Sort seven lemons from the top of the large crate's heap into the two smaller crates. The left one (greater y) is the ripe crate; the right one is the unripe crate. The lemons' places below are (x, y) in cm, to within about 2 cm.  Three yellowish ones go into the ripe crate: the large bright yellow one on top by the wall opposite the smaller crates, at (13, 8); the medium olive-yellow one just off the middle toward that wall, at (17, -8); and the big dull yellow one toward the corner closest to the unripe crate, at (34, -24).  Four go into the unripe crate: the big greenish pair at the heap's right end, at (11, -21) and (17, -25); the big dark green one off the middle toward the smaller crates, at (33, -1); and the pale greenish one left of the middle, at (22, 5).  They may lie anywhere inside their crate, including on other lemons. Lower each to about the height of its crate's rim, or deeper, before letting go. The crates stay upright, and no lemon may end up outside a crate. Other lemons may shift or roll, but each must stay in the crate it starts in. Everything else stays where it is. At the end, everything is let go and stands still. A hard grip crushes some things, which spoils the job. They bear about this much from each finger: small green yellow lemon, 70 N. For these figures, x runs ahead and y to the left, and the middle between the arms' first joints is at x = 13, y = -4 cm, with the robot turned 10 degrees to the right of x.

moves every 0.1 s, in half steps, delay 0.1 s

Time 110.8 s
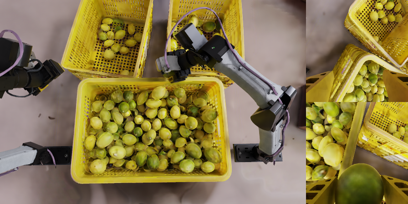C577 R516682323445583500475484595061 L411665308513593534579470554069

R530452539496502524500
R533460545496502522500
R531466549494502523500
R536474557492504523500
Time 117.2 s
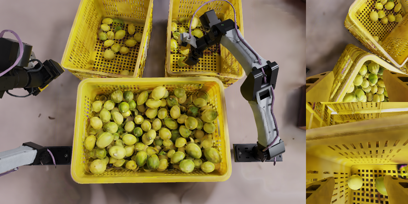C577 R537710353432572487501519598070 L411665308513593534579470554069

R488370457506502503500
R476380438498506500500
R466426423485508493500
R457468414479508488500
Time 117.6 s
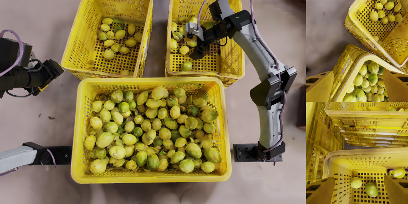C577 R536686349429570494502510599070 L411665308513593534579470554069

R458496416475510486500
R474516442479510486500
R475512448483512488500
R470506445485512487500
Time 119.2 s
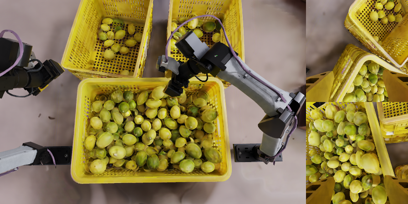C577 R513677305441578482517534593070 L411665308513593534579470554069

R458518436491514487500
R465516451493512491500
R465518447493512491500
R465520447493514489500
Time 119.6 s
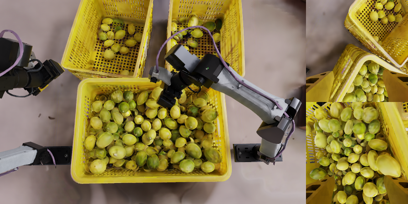C577 R507678295444581481522537590070 L411665308513593534579470554069

R460522438493514487500
R465520453495512490500
R463524449493512491500
R459528452493514489500
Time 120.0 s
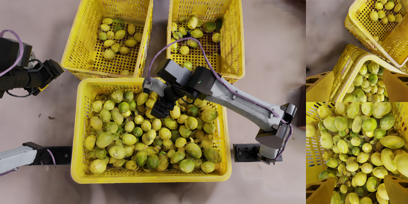C577 R502678284448583479527539588070 L411665308513593534579470554069

R452534442493516487500
R458532458495512490500
R457554454493512487500
R457576456492514483500
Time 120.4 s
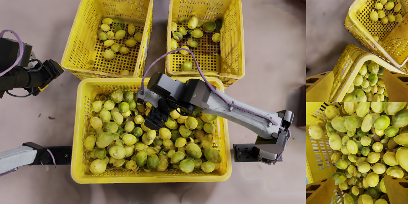C577 R498676276448583479531541586070 L411665308513593534579470554069

R449588451492514483500
R456576464495512486500
R458582466497510488500
R461588476499510490500
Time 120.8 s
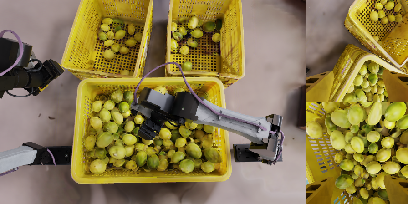C577 R494683266453585477538543582070 L411665308513593534579470554069

R462598478499508490500
R466606477499508488500
R474594484499506490500
R477584490501504492500
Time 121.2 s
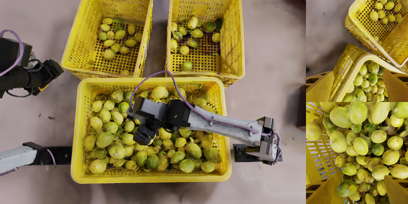C577 R490689262454586477541543580070 L411665308513593534579470554069

R477576494501504494500
R477576494501502494500
R481580492501502492500
R485580491501502490500
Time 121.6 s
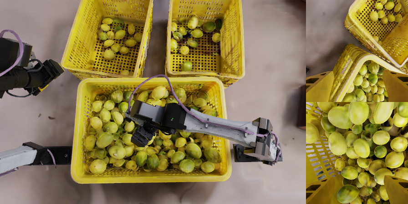C577 R488692261453586478542543580070 L411665308513593534579470554069

R485578491501502490500
R485576493501502492500
R485578493501500492500
R487574495503500492500
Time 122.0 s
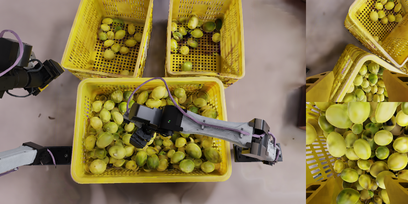C577 R486695260454586478542543580070 L411665308513593534579470554069

R491568495503500492500
R494564497503500490500
R496560496501502492500
R496560498501502492500
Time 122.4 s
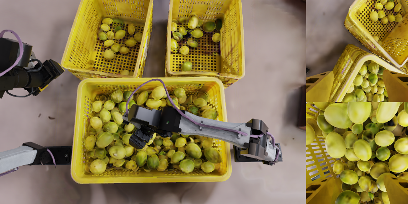C577 R485697259454586478542543580070 L411665308513593534579470554069

R496560498501502492500
R498552498501500492500
R498536498501500494500
R498512500
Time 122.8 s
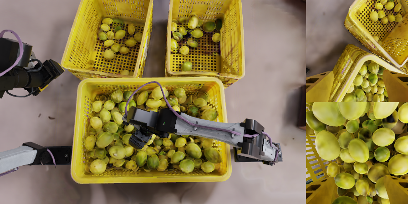C577 R485704259457588478544541580070 L411665308513593534579470554069

R498496502
R498492502
R500494500
R502494500
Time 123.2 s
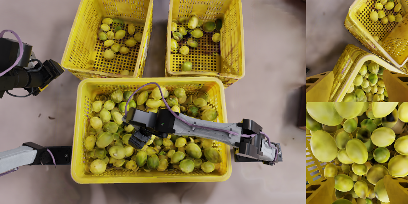C577 R485705259458588479544541580070 L411665308513593534579470554069

R502494500
R500494500
R502494500
R500494500
R500494500
R500494500
R500494500
R502496500
R502496500
R500496500
R500496500
R500496500
R500496500
R485518495500500502494
R469540489500500504494
R458558486500500504494
R456574484
R458580486
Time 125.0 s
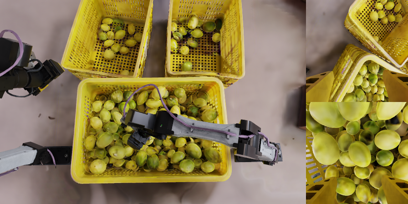C577 R482707257456587479543541580063 L411665308513593534579470554069

R465562493
R468544497
R468534499
R470534499
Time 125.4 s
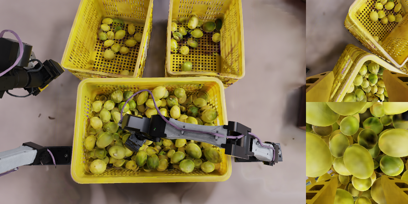C577 R479715255457588478544541580062 L411665308513593534579470554069

R474538497
R480542496
R481542496
R481540496
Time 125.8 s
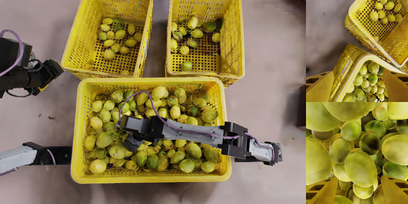C577 R477717255456587478543541580062 L411665308513593534579470554069

R482536498
R484530498
R486526499
R488524501
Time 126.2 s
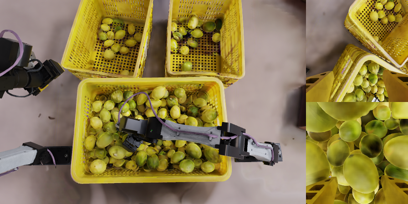C577 R476719254456587479543541580062 L411665308513593534579470554069

R488524501
R488524499
R492522499
R498516498
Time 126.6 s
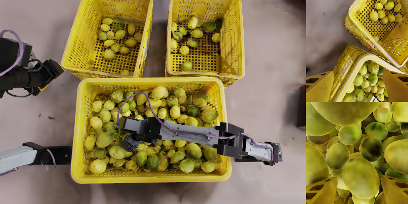C577 R475721255456587479543541580062 L411665308513593534579470554069

R498506500
R498504500
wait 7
R500502500500500500494
R500504500500500500494
R502502500500500500488
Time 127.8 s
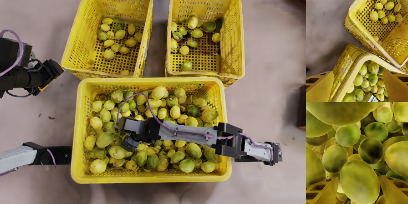C577 R475722255456587479543541580058 L411665308513593534579470554069

R504498500500500498488
R504496500498500498488
R504496500498500498488
R504496498498500498488
